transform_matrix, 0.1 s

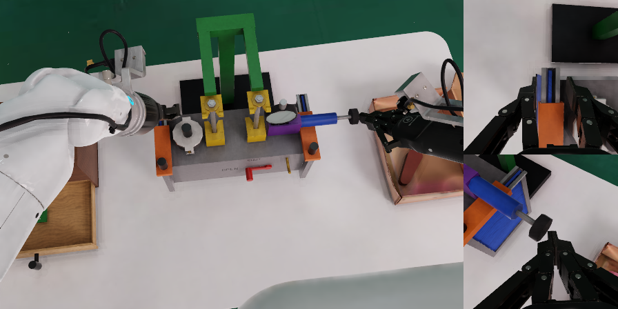R 594 -258 190, 54 46 -70, 64 -77 -1, 0. L 635 138 176, 39 -11 -92, 4 -99 13, 35. Camera 253 27 980, 34 -3 -94, -8 -100 0
right matrix: 0.540 0.643 0.543 0.594 0.449 -0.766 0.460 -0.258 0.712 -0.005 -0.702 0.190; gripper: 0.000
left matrix: 0.921 0.040 0.387 0.635 0.088 -0.990 -0.106 0.138 0.379 0.132 -0.916 0.176; gripper: 0.035

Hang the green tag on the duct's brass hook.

right matrix: 0.540 0.642 0.544 0.594 0.448 -0.767 0.459 -0.258 0.712 -0.004 -0.702 0.190
left matrix: 0.920 0.041 0.390 0.631 0.089 -0.990 -0.106 0.140 0.382 0.132 -0.915 0.200; gripper: 0.036
